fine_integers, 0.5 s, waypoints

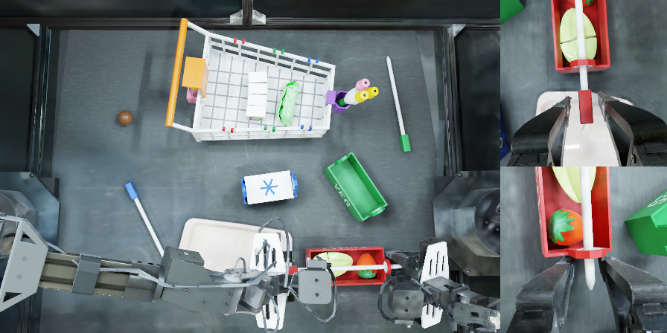R -76 -275 48, 27 47 -84, 95 1 31, 22. L -86 -81 79, 3 -51 -86, -100 -3 -2, 27. Camera 0 1 862, 14 -1 -99, 0 -100 1
-7580,-27521,4823,-19597,-21343,-8393,2249,-8648,-8072,7932,19577,-19041,5543,2740

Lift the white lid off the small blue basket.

-7526,-27427,4820,-19645,-21377,-8210,2166,-6632,-3078,11932,21955,-17161,4829,2796
